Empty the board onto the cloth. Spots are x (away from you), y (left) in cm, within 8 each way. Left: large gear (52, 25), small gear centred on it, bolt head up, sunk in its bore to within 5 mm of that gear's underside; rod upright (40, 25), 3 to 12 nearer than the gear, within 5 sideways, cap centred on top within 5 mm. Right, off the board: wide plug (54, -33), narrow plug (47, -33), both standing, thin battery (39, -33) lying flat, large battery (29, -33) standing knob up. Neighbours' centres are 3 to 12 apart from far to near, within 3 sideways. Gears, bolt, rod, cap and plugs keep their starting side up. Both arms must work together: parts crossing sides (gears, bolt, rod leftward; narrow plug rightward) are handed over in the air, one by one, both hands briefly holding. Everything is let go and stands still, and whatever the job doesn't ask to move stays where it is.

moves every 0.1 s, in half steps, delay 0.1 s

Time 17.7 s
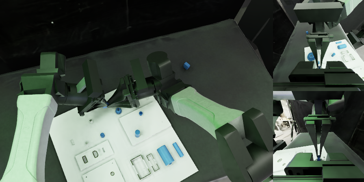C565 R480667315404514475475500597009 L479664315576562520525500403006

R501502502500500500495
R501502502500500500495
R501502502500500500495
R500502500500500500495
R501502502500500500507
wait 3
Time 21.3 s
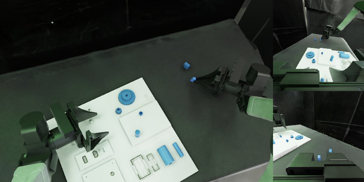C565 R557686348411513544544498590007 L476675303583521552555493417073

R503526508496502501500 L495466506510500497500
R502518506 L495472504509500499500
R502512506 L496476501507500500500
R501506504 L497484500
R502506503 L499494498
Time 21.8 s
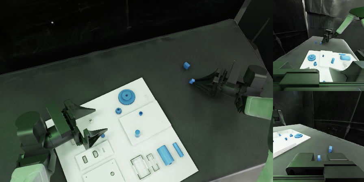C565 R557690348411514543544500590007 L475671305582518554555496417073

R502506503
R502506503 L500506500
R502506503 L500506500
R502504503 L500506500
R501506502 L500506500
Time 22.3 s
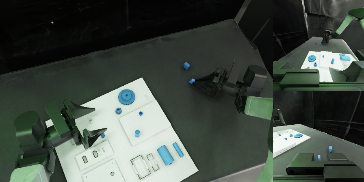C565 R557690348411514543544499590007 L475669305583517554555498416073

R501504502 L500506500
R501504502 L500506500
R500504500 L500504500
R502504499 L500504500
R502504499 L500504500
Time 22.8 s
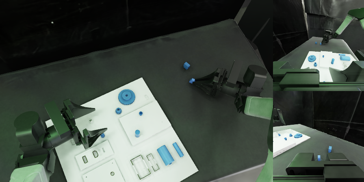C565 R557690349411513543544499590007 L475669305583517554555498416073

R502504499 L500504500
R502504499
R502504499
R502504499
R500504500497502500524
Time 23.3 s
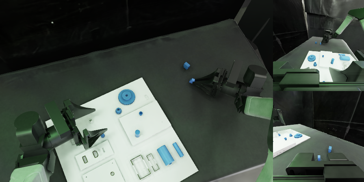C565 R557690349411513543544499590007 L475670304583517553555497416073

R502504499497502500524
R500504497498500501515
R498498497
R496496495
R498496497
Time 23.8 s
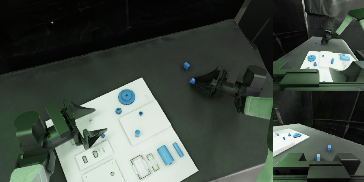C565 R558691349412515545545500589031 L475670304583517553555497416073

R498494497
R498482497503498500500
R498472497507498500500
R501440494513498498500
R503406493522500496500
R489376488527500490500
R474364484528500484500
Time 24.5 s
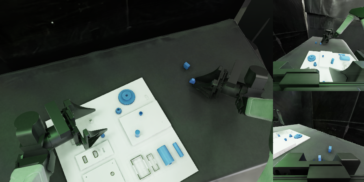C565 R557687348412514545546498589031 L475670304583517553555497416073

R428402476510498476517
R387452466491496467517
R357496456475496462508
R355516454468498456500
R367516460470504452500
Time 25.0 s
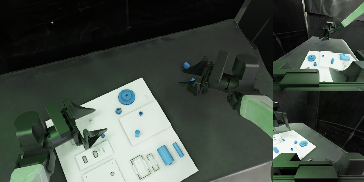C565 R537672342412526540538490592048 L475670304583517553555496416073

R375510464474506450500
R385506467478506449500
R393510469479506451500
R422520475479508458500
R446536477479508464500
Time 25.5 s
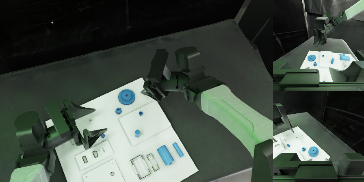C565 R507672334420553529530492595048 L475670305583518554555496416073

R476540478480510470500
R489526485485508476500
R498510494492506486500
R497498500499504491500
R497494500
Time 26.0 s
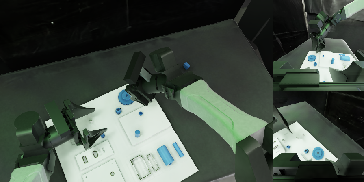C565 R501678331430566525532497595048 L475670305583517554555497416073

R497494500
R494492499
R493490500
R493490500
R495492504
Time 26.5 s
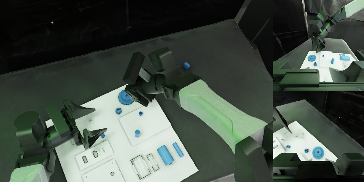C565 R501678331431568526532497595048 L475670305583517554555497416073

R500496503
hold
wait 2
R494506502497500500500
R488514504
R477528506496496498500
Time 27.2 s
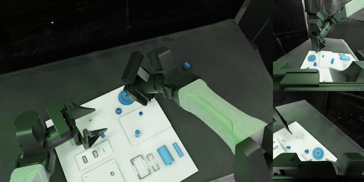C565 R501677331431568526532496595048 L475670305583517554555497416073

R469542505495494496500
R469544505495494496500
R472538503496494498500
R482528503496496498500
R486520505
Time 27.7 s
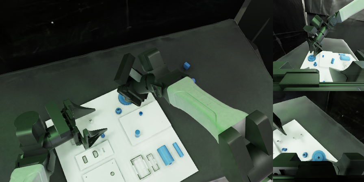C565 R495685332432570522530499595048 L475670305583517554555497416073

R488514504
R490514500
R491510501
R491506501
R492502503
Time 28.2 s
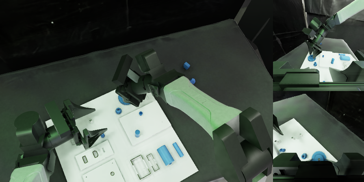C565 R494687332433571520529500596048 L475670305583517554555497416073

R494502505
R494500505
R494502505
R495502504
R495500504
R495498504
R497498502
hold
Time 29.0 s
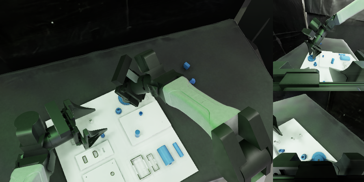C565 R494687333432571521529500596048 L475670305583517554555497416073

hold
hold
hold
R502500499497500500495
R502500499499500498495
R502500499499500498493
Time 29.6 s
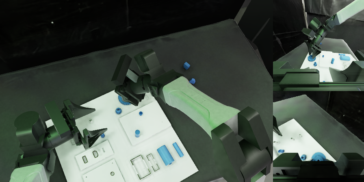C565 R493687333432570521529499596042 L475670305583517554555497416073

R502502496497500500493
R502502496497500500495
R502504496497500500493
R502502496497500500493
R502504496497500500493
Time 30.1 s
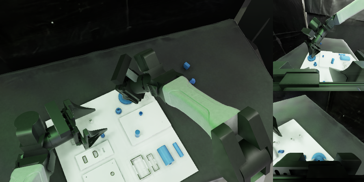C565 R493687333432570521529499596031 L475670305583517554555497416073

R502504496497500500493
R502502496497500500495
R502502496499500498507
R502492496500500500500
R502482496503500500500
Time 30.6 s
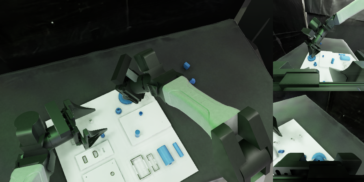C565 R493687333432570521529500596030 L475670305583517554555497416073

R502452496508500504500
R502424496513500508500
R498396480514486509500
R489374468515472511500
R480390448510452507500
R472416434508438504500
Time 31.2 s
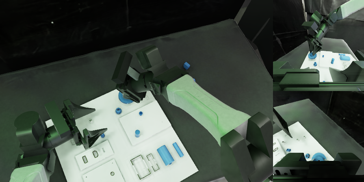C565 R494680331430569519526499597031 L475670305583517554555497416073

R470446415504428499500
R474470403498422494500
R478488405495424494500
R484502410494428492500
R494508420494442492500
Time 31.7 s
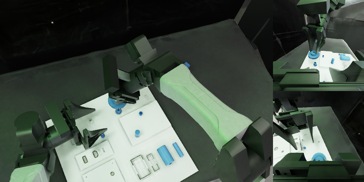C565 R486667319428569490483496598031 L475670305583517554555497416073

R499504434495452494500
R500496453498464497500
R499492468500472500500
R499494481501482502500
R499496488502488503500
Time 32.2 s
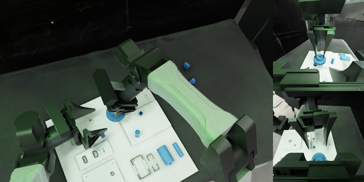C565 R486668310436571471460502591031 L475670305583517554555497416073

R497496492502492503500
R493496497504494505500
R492496499504496505500
R490496500504496505500
R493496500504496505500
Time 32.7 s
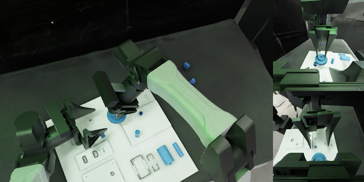C565 R486668308437571468457502590031 L475670305583517554555497416073

R494496502504498505500
R495496504
R498498504
hold
hold
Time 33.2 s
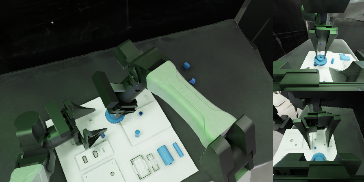C565 R485668308436570468456500590031 L475670305583517554555497416073

hold
R503496500
R502494499
R502494499
R503494500
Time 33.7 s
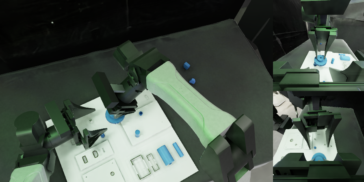C565 R485669308436570468456501590031 L475670305583517554555497416073

R501492502
R501490502
R500490500
R501492502 L512502503502504499500
R501492502 L526502508503506500500
R501494502 L542502517503510500500
R500496500 L555500524506514501500
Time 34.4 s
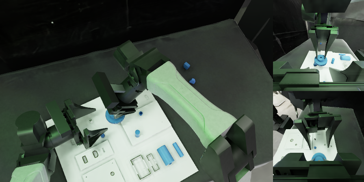C565 R485668308436570468456500590031 L476671305583517553554497416073

L552498524506514501500
L542498521506512501500
L529500516504508499500
L524500512504506499500
L519500509
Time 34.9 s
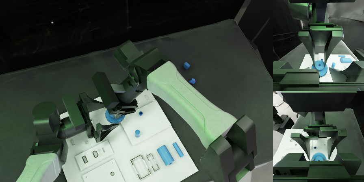C565 R485668308436570468456500590031 L484671309587517546547499412073

L517498507
L512494506
L508494504
L505496504
L505496504
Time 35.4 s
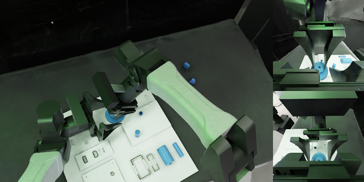C565 R485668308436570468456500590031 L487671310588516545545500411073

L505496504500502500495
L505498504500502500495
L504498502500502500493
L503502498497500500493
L502504496497500500493
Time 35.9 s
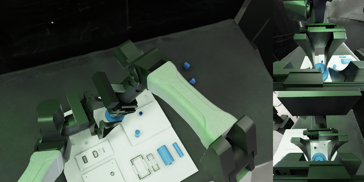C565 R485668308436570469456500590031 L487670311588516545545501411064

L500504497497500500493
L500504497497500500495
L500504497497500500495
L500504497498500501507
L500504497
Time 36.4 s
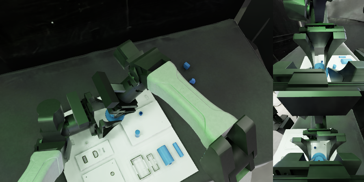C565 R485668308436570469456500590031 L487671311588516544545501411060

hold
hold
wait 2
R500500500500500500515
R500500500500498500515
R498500501500498500509
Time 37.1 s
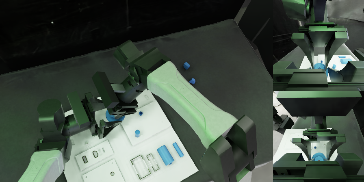C565 R485668308436571469456500590036 L488671310588516544545500411060

L498496501
R498506501 L500492503
R500510500 L500492503
R500510500 L500492503
R505500504501500502500 L487494499503498498500
R510488507502502503500 L475494496502494499500
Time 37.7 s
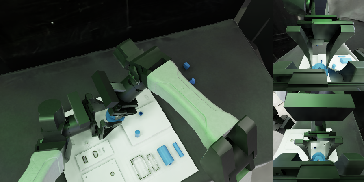C565 R485666308436571469456500590045 L487672310588517544545499411060

R519478513506512505500 L448496486502488499500
R527468517507522507500 L420498479499482498500
R528484524507538507495 L387494488503476498500
R521502536509552509495 L366484503510474500500
R515530544507562507493 L359484511514474499500
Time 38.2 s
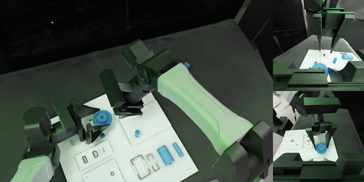C565 R490664308432569475465499594039 L474675308582519554555495417060

R512546553506570505500 L358488509516476501500
R509544563507574507500 L359496511516476501500
R509536567510574507500 L362508514513478501500
R504518564511564509500 L361518517513478501500
R500506557513554511500 L361518519513478501500
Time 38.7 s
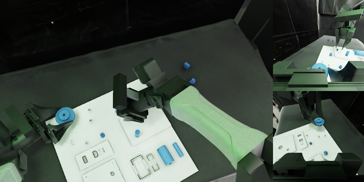C565 R494676310429570500501501600034 L443676311568515571572500431060

R498496548511542509500 L364516517514478502500
R501496536510534507500 L367514518512478503500
R502492526508524504500 L385512515511482502500
R504492519507516503500 L402512515510486503500
R503492515507510503500 L431520511504490499500
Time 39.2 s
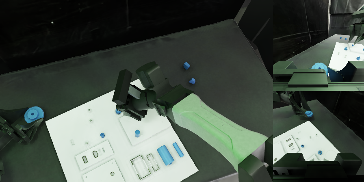C565 R494678315429568515520498598034 L418682313555513582583503444060

R504494512506508501500 L454528509502494496500
R504494509504508502500 L478532504
R506496508504508502500 L488534501498500494500
R505496506503506500500 L493526500
R502498503 L491516501498500497500
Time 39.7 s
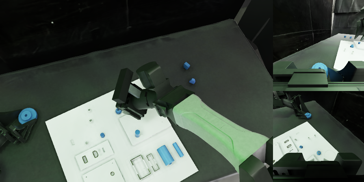C565 R494678317429567519523497597034 L409689315551513585586501448060

L491510501
L491506501
L493508500
L493508500
L493506500
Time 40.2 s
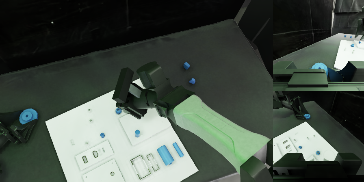C565 R494677318429567521525496597034 L409691315551513585586500448060

L493502500
L493502500
L494502499
L496502498
L498502497
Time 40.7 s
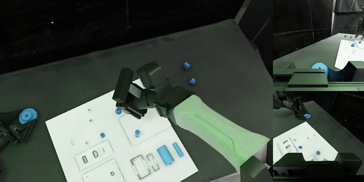C565 R494677318429567521525496597034 L408691315551513585586501448060

L499502498
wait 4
R494508499499498498500
R487516499497496500500
R478530504496496498500
R466542507495494496500
R460550509492492496500
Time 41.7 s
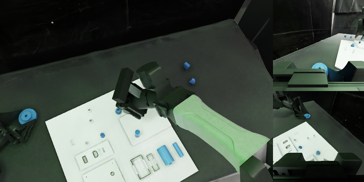C565 R494677317429567521525496597034 L408691315551512585586501448060

R460548509494492495500
R469540508495494496500
R475532506496496498500
R481528504496496498500
R481528504
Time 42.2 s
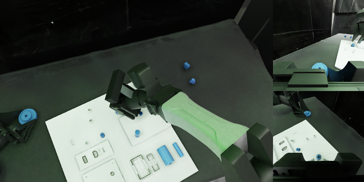C565 R489684318430570517522499598034 L408691315551512585586501448060

R484524505
R484520505
R485516503
R485516506
R485516503
R485516503
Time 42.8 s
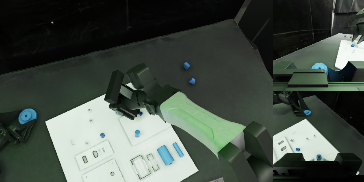C565 R489685318431570516522499598034 L408691315551512585586501448060

R487514502
R491508501
R495500504
R497496502
R498496501
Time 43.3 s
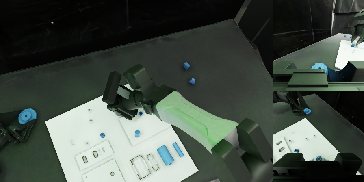C565 R487688319431571514521500598034 L408691315551512585586500448060

hold
hold
hold
R501500502500500500495 L500502500500500500514
R501500502500500500495 L500502500500500500514
R501500502500500500493 L500500500500500500510
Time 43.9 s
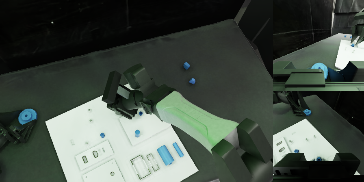C565 R487687319430570515520500598029 L408692315551513585586500448070

R501500502499500498493 L500492500
R501500502499500498493 L500492500
R503500500499500498493 L500492500
R505506496499500498493 L500492500
R506510495498500497495 L500494500
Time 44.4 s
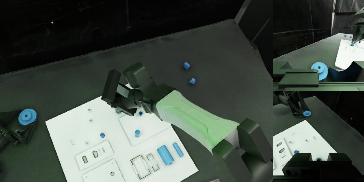C565 R486686320430569515520499598012 L408693315551513585586500448074

R506510495498500497495 L500494500
R506510495498500497495 L500494500
R506510495 L500494500
R506510495498500497496 L500494500
R506510495 L500494500
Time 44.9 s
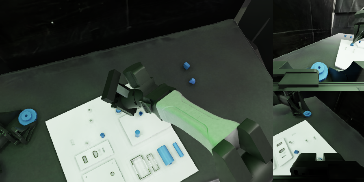C565 R486686320430569515520499598000 L408693315551513585586500448074

R506510495 L500494500
R505510494 L500494500
R505500494499502498507 L500482500503500500500
R506490495500502500500 L500472500505500504500
R506464495505502504500 L500444500510500507500
R506436495510502507500 L498418501514500512500
R507414490511490509500 L508394501518504514500
R503394490514478512500 L521384502518506514500
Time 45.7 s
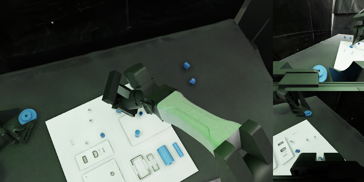C565 R487685318430570514519499598000 L408685315551511585586504448074

R492398486513458511500 L571416493512516506495
R487406482509444509500 L621454486505526496495
R485420476506436505500 L660488482497534490493
R490448465500434500500 L676500483496538488493
R498478452493436493500 L670492483499538488493
